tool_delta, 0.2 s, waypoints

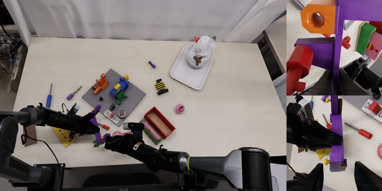R -42 710 133, -67 63 39, 73 66 17, 38. L -121 782 181, 79 60 -8, 59 -72 37, 5. Camera 859, 10 91 41, 99 -11 0

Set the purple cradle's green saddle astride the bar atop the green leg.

R503495522501501501501 L500500501500500501495
